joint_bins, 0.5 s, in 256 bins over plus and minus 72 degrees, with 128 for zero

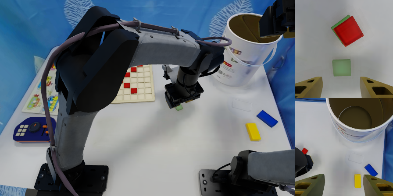R joints -12 77 97 -84 -5 -10, 274 -270 301, 45 1 -90, 0 -100 -1, 44. L joints -53 119 90 -58 -3 -77, 248 -86 40, 7 1 -100, 40 -92 2, 40. Camera -81 6 554, 55 3 -83, 4 -100 -1

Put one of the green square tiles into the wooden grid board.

128 128 128 128 128 128 122 127 129 127 129 128 127 111
